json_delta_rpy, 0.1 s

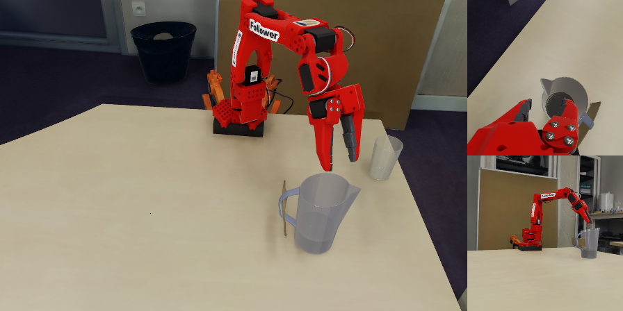R 249 150 141, 49 33 -81, 56 -83 0, 34. Camera 686 35 483, -78 -5 -63, -9 100 3

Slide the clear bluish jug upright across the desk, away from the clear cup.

{"arm": {"position": {"x": 2.5, "y": 0.5, "z": -4.8}, "rotation": {"roll": 0.2, "pitch": -0.3, "yaw": 0.0}}}
